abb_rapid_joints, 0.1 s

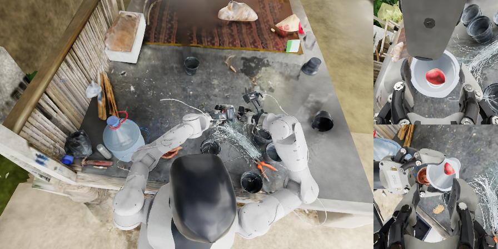R joints -10 -30 48 -104 13 16 75, 473 -186 617, 56 63 -54, 57 -76 -30, 44. L joints 34 -88 -47 -97 71 -27 -52, 503 -163 568, 56 -77 -30, -72 -28 -64, 69. Camera -42 29 1415, 47 2 -88, 9 -100 2
T_ROB_R: MoveAbsJ [-9.7,-29.7,47.5,-104.1,13.1,16.2,75.2], vmax, fine, tool0;
T_ROB_R: g_MoveTo 43.6;
T_ROB_L: MoveAbsJ [34.3,-88.3,-47.1,-96.8,70.6,-26.9,-52.4], vmax, fine, tool0;
T_ROB_L: g_MoveTo 68.8;

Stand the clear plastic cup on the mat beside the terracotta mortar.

T_ROB_R: MoveAbsJ [-10.7,-28.5,47.5,-104.0,13.4,14.5,74.4], vmax, fine, tool0;
T_ROB_R: g_MoveTo 42.4;
T_ROB_L: MoveAbsJ [34.1,-87.4,-47.8,-95.9,70.4,-27.7,-51.3], vmax, fine, tool0;
T_ROB_L: g_MoveTo 66.8;
